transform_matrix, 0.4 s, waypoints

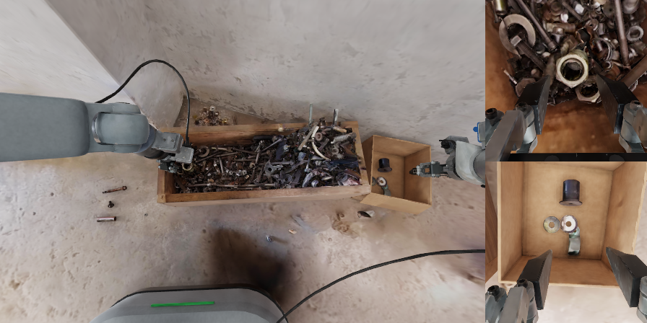R 351 -695 221, 15 -11 -98, -11 -99 9, 51. L 430 23 162, 2 -16 -99, -98 19 -5, 42. Camera 227 -158 868, 27 -1 -96, -5 -100 0
right matrix: 0.983 -0.112 0.149 0.351 -0.096 -0.990 -0.106 -0.695 0.159 0.089 -0.983 0.221; gripper: 0.051
left matrix: -0.196 -0.980 0.019 0.430 -0.969 0.191 -0.160 0.023 0.153 -0.050 -0.987 0.162; gripper: 0.042

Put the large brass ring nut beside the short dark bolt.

right matrix: 0.983 -0.111 0.149 0.351 -0.096 -0.990 -0.104 -0.695 0.159 0.088 -0.983 0.221; gripper: 0.052
left matrix: -0.222 -0.975 0.020 0.432 -0.966 0.217 -0.142 0.021 0.134 -0.051 -0.990 0.131
